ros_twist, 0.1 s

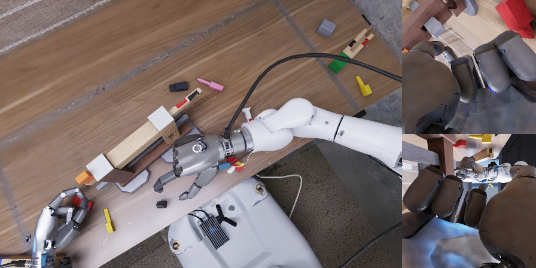R 418 65 134, -30 79 -53, -74 -54 -40, 44, tips -25 -137 238, -22 -186 238, -4 -138 138, 19 -142 130, 32 -145 124. L 529 259 104, 9 -97 -24, 97 14 -18, 0, tips -40 160 222, -40 166 222, -18 138 131, 4 142 127, 22 145 123. Camera 386 2 768, 18 -11 -98, -54 -84 0

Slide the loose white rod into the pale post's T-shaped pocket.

right_twist: {linear: {x: -0.011, y: 0.001, z: 0.014}, angular: {x: 0.02, y: -0.03, z: 0.01}}
right_gripper: {position: 0.046}
right_thumb: {thumb_x: 0.000, thumb_y: 0.000, thumb_z: 0.000}
right_index: {index_x: 0.000, index_y: 0.000, index_z: 0.000}
right_middle: {middle_x: 0.000, middle_y: 0.000, middle_z: 0.000}
right_ring: {ring_x: 0.000, ring_y: 0.000, ring_z: 0.000}
right_little: {little_x: 0.000, little_y: 0.000, little_z: 0.000}
left_twist: {linear: {x: 0.000, y: 0.000, z: 0.000}, angular: {x: 0.00, y: 0.00, z: 0.00}}
left_gripper: {position: 0.002}
left_thumb: {thumb_x: 0.000, thumb_y: 0.000, thumb_z: 0.000}
left_index: {index_x: 0.000, index_y: 0.000, index_z: 0.000}
left_middle: {middle_x: 0.000, middle_y: 0.000, middle_z: 0.000}
left_ring: {ring_x: 0.000, ring_y: 0.000, ring_z: 0.000}
left_little: {little_x: 0.000, little_y: 0.000, little_z: 0.000}
